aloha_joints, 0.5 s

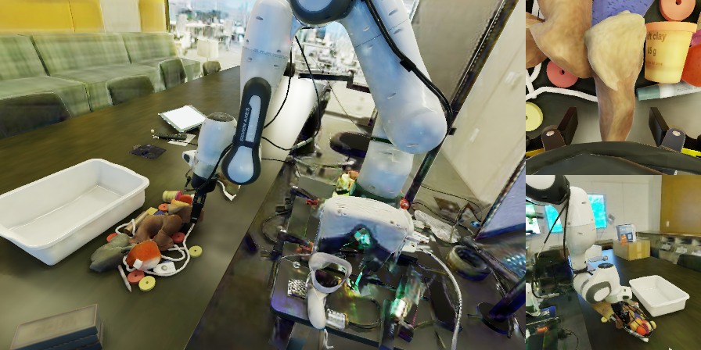R joints 0 37 4 -137 -11 186 -4, 502 74 51, 17 8 -98, 34 -94 -2, 76. Camera 181 650 622, 17 -84 -52, -95 -28 14
[0.007, 0.653, 0.072, -2.399, -0.200, 3.246, -0.074, 0.86]

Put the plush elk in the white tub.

[0.041, 0.679, 0.042, -2.389, -0.196, 3.282, -0.072, 0.25]
